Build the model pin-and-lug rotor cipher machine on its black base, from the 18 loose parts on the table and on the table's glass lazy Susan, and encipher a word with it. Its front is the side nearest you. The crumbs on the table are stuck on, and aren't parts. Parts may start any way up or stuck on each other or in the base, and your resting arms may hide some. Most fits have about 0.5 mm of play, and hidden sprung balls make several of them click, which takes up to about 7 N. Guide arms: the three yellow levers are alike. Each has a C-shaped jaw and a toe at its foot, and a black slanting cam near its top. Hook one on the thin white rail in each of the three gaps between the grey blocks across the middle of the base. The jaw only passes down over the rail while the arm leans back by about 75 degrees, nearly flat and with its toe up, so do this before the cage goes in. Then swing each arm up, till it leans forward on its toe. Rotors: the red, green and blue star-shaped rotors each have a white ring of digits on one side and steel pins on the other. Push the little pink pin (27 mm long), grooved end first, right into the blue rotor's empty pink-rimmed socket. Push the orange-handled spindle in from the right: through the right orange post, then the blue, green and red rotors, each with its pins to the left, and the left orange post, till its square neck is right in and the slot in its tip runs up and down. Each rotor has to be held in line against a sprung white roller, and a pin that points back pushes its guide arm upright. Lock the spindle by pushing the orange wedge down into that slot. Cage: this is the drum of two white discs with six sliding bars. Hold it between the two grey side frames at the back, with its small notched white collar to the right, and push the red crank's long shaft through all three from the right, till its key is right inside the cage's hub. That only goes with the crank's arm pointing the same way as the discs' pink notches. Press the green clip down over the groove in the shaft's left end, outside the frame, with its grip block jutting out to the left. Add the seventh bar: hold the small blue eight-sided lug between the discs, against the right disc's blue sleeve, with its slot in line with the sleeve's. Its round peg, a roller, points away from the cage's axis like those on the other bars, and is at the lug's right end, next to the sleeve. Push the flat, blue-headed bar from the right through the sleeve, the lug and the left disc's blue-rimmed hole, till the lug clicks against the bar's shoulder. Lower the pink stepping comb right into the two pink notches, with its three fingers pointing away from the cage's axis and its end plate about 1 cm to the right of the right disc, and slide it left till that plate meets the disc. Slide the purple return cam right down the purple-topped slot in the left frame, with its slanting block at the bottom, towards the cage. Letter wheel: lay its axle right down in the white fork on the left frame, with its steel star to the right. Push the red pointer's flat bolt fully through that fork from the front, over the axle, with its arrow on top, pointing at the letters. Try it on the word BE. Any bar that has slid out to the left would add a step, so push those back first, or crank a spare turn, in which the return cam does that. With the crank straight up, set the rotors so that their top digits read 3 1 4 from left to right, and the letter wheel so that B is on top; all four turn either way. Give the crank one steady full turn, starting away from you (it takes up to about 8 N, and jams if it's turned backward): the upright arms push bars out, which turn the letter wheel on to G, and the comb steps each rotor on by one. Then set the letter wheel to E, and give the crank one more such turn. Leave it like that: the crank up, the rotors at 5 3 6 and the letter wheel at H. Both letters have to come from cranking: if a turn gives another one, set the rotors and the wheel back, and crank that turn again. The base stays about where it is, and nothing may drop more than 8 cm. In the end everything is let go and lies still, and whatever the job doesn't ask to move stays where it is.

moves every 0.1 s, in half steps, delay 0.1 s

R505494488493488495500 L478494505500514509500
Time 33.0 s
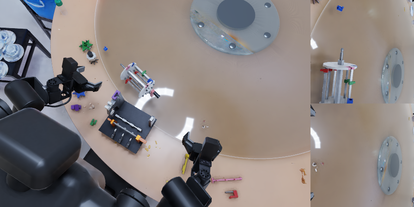C573 R552700282520557580597500476107e494692182 L434703348553560560575500434107e357694264

R510488477485476492500 L455486510499528516500
R519486468480470488500 L438476523502530521500
R519488468480470488500 L438476523503528523500
R518488466480472488500 L439478522502530521500
R518486466481472490500 L440482520502530521500e390402562
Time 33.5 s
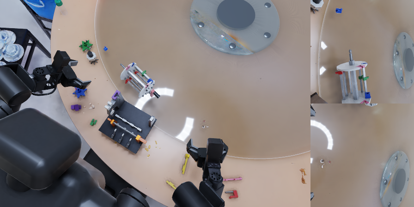C573 R555697276507567574599490500107e507684174 L423699350557569545555509417107e342685276

R518486466481472490500 L436484520501530524500e391384550
R519488468480472488500 L432484522501530524500
R517488468480472488500 L437486517500530522500
R518488466481472490500 L438488514499530523500
R518488466481472490500 L438488514499530523500
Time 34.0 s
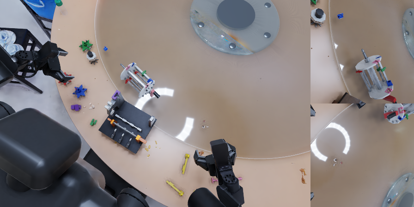C573 R559693267494579561593482531107e521669166 L407693355554580528523518404107e321659285

R521488467478472489500 L437488517500530522500
R519486468478470489500 L438488514499530523500
R519486468480470488500 L438488514499530523500
R519488468481472490500 L440486515500530522500
R519486468481474490500 L440486515499530521500
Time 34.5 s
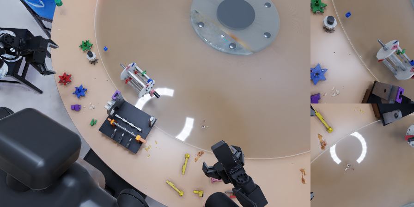C573 R563689259489589543579482558107e528658163 L393689358543589513490519402107e316645287

R512492480490486494500 L464492509499516512500
R510494484490486494500 L467492510499514512500
R510492479488482495500 L466490509498520514500
R512490480489482492500 L464490512500518513500
R510496488494490497500e510468493 L479494507501510506500
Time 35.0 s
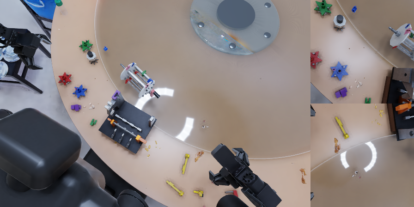C573 R565687255488593534569483570107e531653163 L385687360535593507474516405107e315641288

R506496490495492498500e512466494 L482496505500508504500
R507496487493492495500 L480496506499510507500
R505496488494492497500 L480496506499508507500
R503496492495492498500 L484496504500508504500
R505498493495494498500 L487496505500506504500
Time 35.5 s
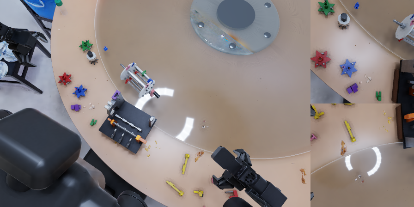C573 R566686253488595529564485575107e533647162 L381686361531595504466515407107e315639289

R503498494496494497500e507476496 L487496505500504504500
R503498494496494497500e506472495 L490496503500506504500
R505498493496494497500 L488498502500506504500
R504498495 L490498503500504504500
L495498503
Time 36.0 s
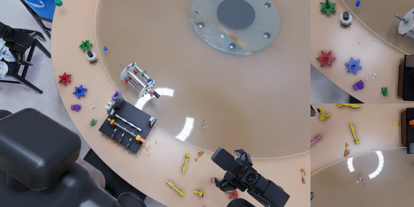C573 R567685251489596526560486579107e534644161 L378685362528596503461514409107e315639289

hold
hold
hold
R495504498493514499460
R490508498487528500460
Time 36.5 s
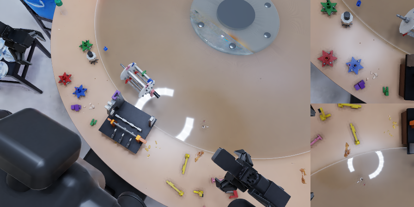C573 R568686251490596525564487576101e535643162 L378685362528596503461514409107e315639289

R481518503487530500460
R479528504487530500462
R475538504487530500476
R472542508487530500487
R470550507487532500500e541476540
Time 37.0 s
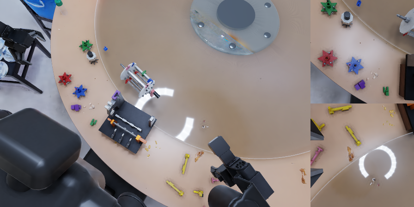C573 R563693251496599515584495555045e540640167 L378685362527596503461514409107e315639289

R469554509487530500500
R468560508484530499500
R470562511484530499500
R475558513486530498500
R481558515487532497500
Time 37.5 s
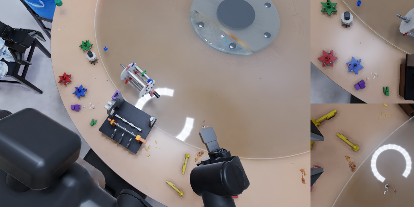C573 R555708253496600504595502531045e550637180 L378685362527596503461514409107e315639289

R489540510491526496500e531478560
R486546507487534496500e528500567
R482558509484540495500e523520571
R486546507487532496500e516518557
R481554512485534497500e512534557
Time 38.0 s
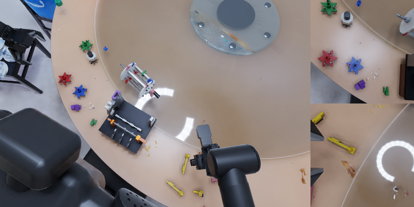C573 R550720254497600497599503512045e555638191 L378685362527596503461514409107e315639289

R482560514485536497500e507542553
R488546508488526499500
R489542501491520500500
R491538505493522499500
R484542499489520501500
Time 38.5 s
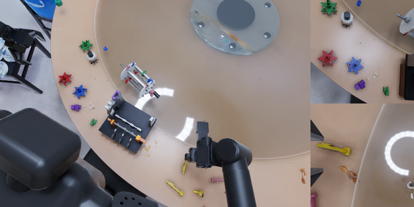C573 R546731257496599489599502488045e556644199 L378685362527596503461514409107e315639289

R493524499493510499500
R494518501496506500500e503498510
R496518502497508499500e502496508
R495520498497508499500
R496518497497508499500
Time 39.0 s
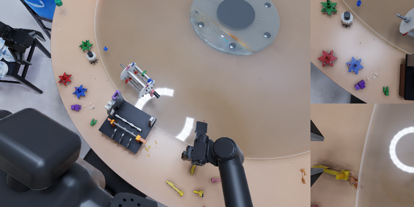C573 R545736257496599486598501478045e556647202 L378685362527596503461514409107e315639289

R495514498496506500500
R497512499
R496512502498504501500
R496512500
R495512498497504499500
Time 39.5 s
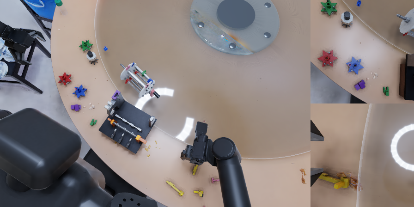C573 R544740257495599484596501474045e555649203 L378685362527596503461514409107e315639289

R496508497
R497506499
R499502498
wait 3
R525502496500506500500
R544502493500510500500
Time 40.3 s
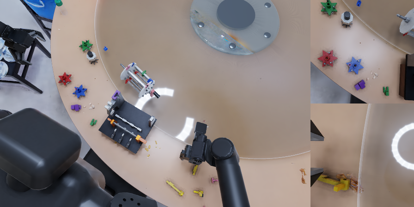C573 R545741256494598483596501472045e555649203 L378685362527596503461514409107e315639289

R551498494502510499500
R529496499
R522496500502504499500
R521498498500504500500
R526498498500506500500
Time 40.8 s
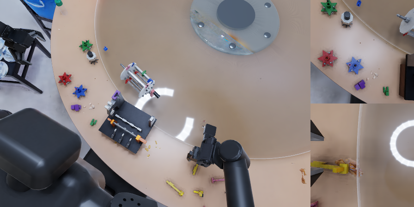C573 R553741255494599484594501466045e555648202 L378685362527596503461514409107e315639289

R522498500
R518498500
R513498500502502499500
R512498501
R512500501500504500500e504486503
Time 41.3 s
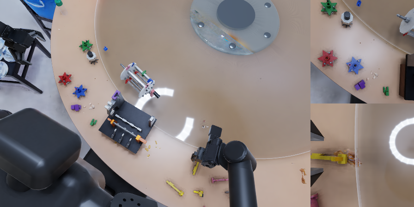C573 R557741255494599485593501464045e556647202 L378685362527596503461514409107e315639289

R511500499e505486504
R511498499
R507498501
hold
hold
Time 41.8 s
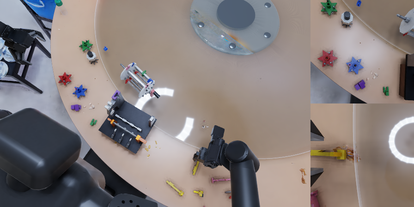C573 R559741255493599485593500463045e556646203 L378685362527596503461514409107e315639289

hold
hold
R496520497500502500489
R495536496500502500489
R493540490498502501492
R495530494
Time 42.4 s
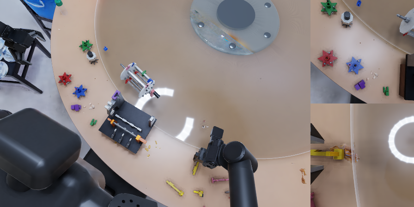C573 R558746254493599485592500462035e556647203 L378685362527596503461514409107e315639289

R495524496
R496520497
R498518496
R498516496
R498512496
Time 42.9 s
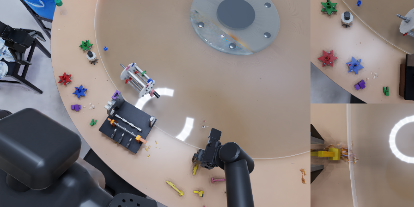C573 R558751253493599485592500462035e555649204 L378685362527596503461514409107e315639289

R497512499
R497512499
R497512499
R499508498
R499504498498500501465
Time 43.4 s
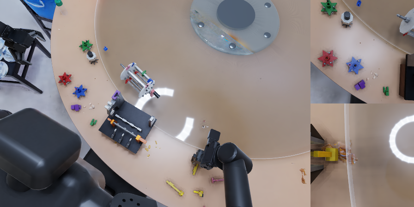C573 R558753253493599484592500462029e555650204 L378685362527596503461514409107e315639289

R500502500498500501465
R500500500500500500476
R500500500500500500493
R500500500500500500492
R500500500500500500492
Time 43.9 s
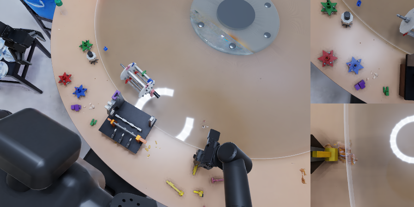C573 R557753253493598484592501462008e555650204 L378685362527596503461514409107e315639289

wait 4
R500492500
R500484500
R503460501
R504440503
R506458503
R505486502
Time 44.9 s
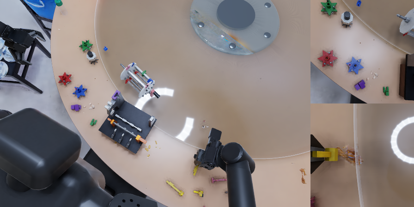C573 R557745253493598484592501462008e556647202 L378685362527596503461514409107e315639289

hold
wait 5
R494480519505514502492
R485462537509528504492
R483454549512534505492
R480454558513536507492
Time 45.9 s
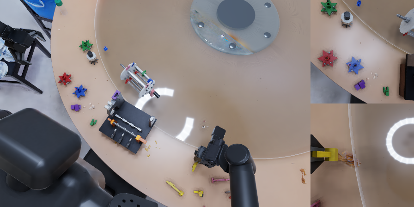C573 R554739259487599491585506447008e556645200 L378685362527596503461514409107e315639289

R476454567513536507492
R474452572513534507492
R472456568513530507492
R476462562512526505492
R477468555509522504492
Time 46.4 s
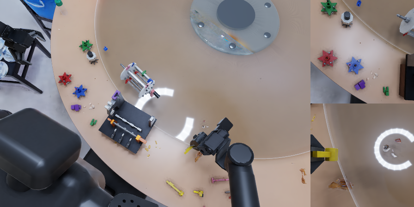C573 R548728276480598506564517426008e556643199 L378685362527596503461514409107e315639289

R476468558507522505492
R474468563509522504492
R472466564509522504492
R471468562510522506492
R471468565510524506492
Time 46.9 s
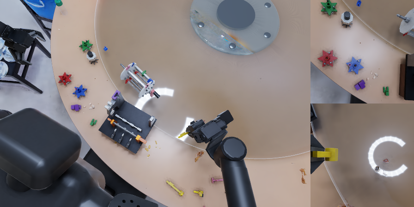C573 R541719292479596518544526414008e556645202 L378685362527596503461514409107e315639289

R471470565509524504492
R471470565509522504492e494530519
R469470566510522506492e493534522
R470476560511522508492
R470478560510524506492
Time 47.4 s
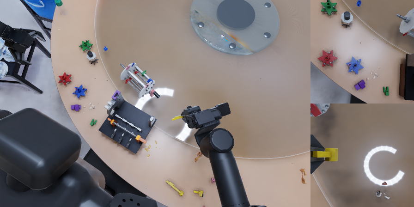C573 R535713308480593530523534409008e555650207 L378685362527596503461514409107e315639289

R471476565510528506492
R471480553510520506492
R476484549510520506492e484540526
R480486549509522504492e481544528
R475490542508520507492
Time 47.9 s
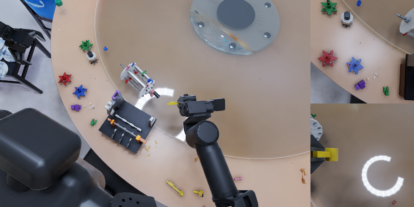C573 R530709320483590540504541409008e553656212 L378685362527596503461514409107e315639289

R485492528505512504492
R490496523504510503492
R491496522505510502492
R487498523504508503492
R490500519504508503492
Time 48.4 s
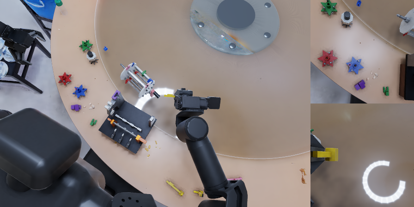C573 R527708326485588545493545411008e550662217 L378685362527596503461514409107e315639289

R492500515503506501492
R495500512503504501492
R492500511501504502492
R495498512503506501492e488516508
R493498513503504501492e488516508
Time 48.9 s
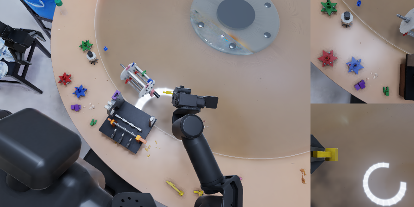C573 R526708329487587547489546412008e549664219 L378685362527596503461514409107e315639289

R495500507
R500500504
hold
hold
hold
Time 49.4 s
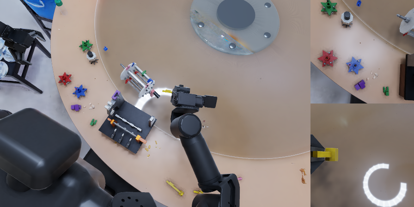C573 R526708330487587548488546412008e548666220 L378685362527596503461514409107e315639289

hold
L529496492501500493460
L559494483503500485460
L571492477505500484460
L569496478504498487465
L572498478503500487478
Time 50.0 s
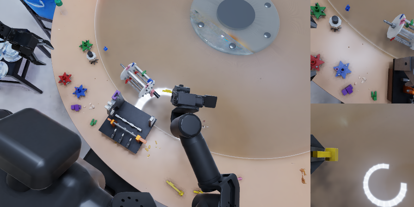C573 R526708330487587548488546412008e548666220 L391684358537593506465520409057e316640291

L572502478503500487488
L570504479503500489500
L571506477502502490500
L571504477502502490500
L569506478502500490500
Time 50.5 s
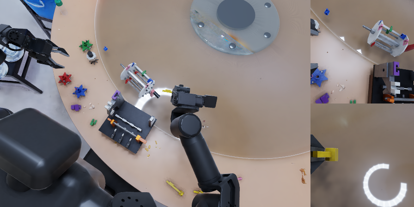C573 R526708330487587548488547412008e548666220 L409685353546588508467525409045e318639297

L572508478502500490500
L571508477503500492500
L569508478503500492500
L569508478503502492500
L569508480503502492500
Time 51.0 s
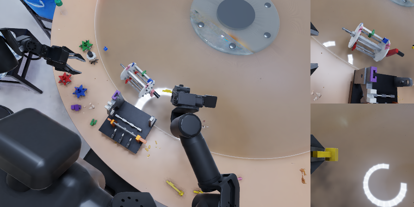C573 R526708330487587548488547412008e548666220 L427687348553584510471530409045e323635308

L569510480503500492500
L568512478503500494500
L566512479502500495500
L567512481502502495500
L568514483502500495500
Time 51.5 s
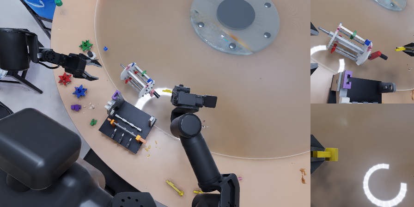C573 R526708330487587548488547412008e548666220 L445689344560579513474534410045e333625323

L567514481501500493500
L567514481503500492500
L567516481503500492500
L567516481501500493500
L568514483501500493500
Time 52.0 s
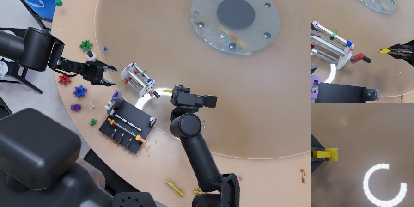C573 R526708330487587548488547412008e548666220 L464693339566574515478538410045e352617337

L570514482501500493500
L567516481503500492500
L568516483503500492500
L570516482502500490500
L570516482502500490500
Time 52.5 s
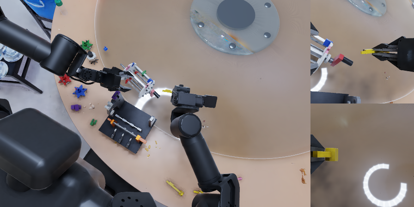C573 R526708330487587548488547412008e548666220 L480695335571568517481542411045e368618344

L567518481500500491500
L569518485502498490500
L565516487503498492500
L541512488
L533508494502500495500
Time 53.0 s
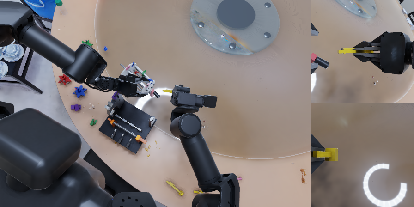C573 R526708330487587548488547412008e548666220 L496699331576563518485544412045e384624347

L532508497501498493500
L531510495
L527508495501500497500
L521504498503500496500
L517504498
